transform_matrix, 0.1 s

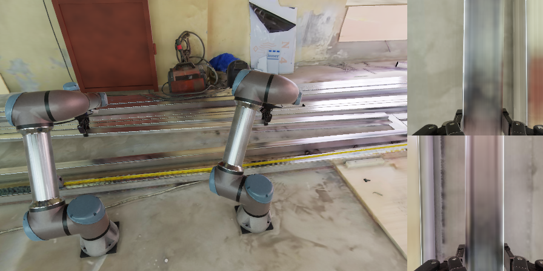R 632 -597 64, 0 0 -100, -100 5 0, 51. L 691 505 61, 0 0 -100, 100 -5 0, 51. Camera -620 -10 1003, 77 -12 -62, -15 -99 0
right matrix: -0.051 -0.999 0.003 0.632 -0.999 0.051 -0.004 -0.597 0.003 -0.003 -1.000 0.064; gripper: 0.051
left matrix: 0.047 0.999 -0.003 0.691 0.999 -0.047 -0.003 0.505 -0.003 -0.002 -1.000 0.061; gripper: 0.051

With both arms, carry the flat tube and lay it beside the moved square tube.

right matrix: -0.045 -0.999 0.004 0.617 -0.999 0.045 0.003 -0.595 -0.003 -0.004 -1.000 0.064; gripper: 0.010
left matrix: 0.048 0.999 -0.005 0.668 0.999 -0.048 -0.003 0.508 -0.004 -0.005 -1.000 0.059; gripper: 0.011
